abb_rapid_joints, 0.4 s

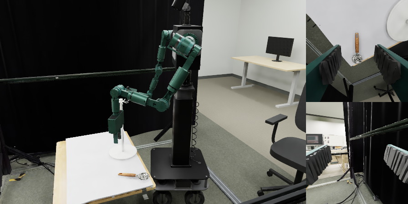R joints -85 76 104 -12 3 -84 13, 540 -475 298, 97 0 24, 0 -100 -1, 80. L joints 62 82 -87 -76 -10 103 -5, 437 453 264, 0 0 -100, -20 -98 0, 49. Torso joints 51. Base. Camera 229 1690 957, -1 -94 -34, -100 1 0
T_ROB_R: MoveAbsJ [-85.4,75.8,104.1,-11.6,3.1,-84.1,13.2], vmax, fine, tool0;
T_ROB_R: g_MoveTo 80.0;
T_ROB_L: MoveAbsJ [61.7,81.6,-86.7,-75.8,-10.1,103.5,-5.0], vmax, fine, tool0;
T_ROB_L: g_MoveTo 48.8;
Set_torso [51.5];
Set_base [0.0,0.0,0.0];

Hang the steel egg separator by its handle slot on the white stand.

T_ROB_R: MoveAbsJ [-85.2,75.9,105.5,-10.9,1.7,-84.7,13.2], vmax, fine, tool0;
T_ROB_L: MoveAbsJ [62.5,81.6,-86.6,-76.3,-10.1,103.2,-4.6], vmax, fine, tool0;
T_ROB_L: g_MoveTo 48.3;
Set_torso [41.3];
